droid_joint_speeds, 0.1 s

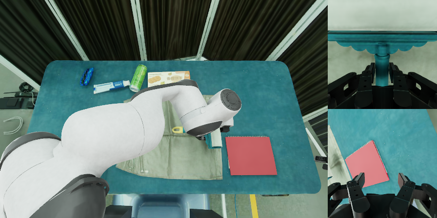R joints -44 10 -15 -125 31 114 -97, 326 -611 168, 23 45 -86, -36 -78 -51, 62. L joints -5 35 -41 -108 34 125 -22, 458 -142 92, -1 14 -99, -100 -5 0, 26. Camera 250 -5 867, 36 1 -93, 4 -100 0

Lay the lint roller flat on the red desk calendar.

[0.01, 0.00, 0.02, -0.01, -0.01, 0.04, 0.01, 0.27, 0.00, 0.00, 0.00, 0.00, 0.00, 0.00, 0.00, 1.00]
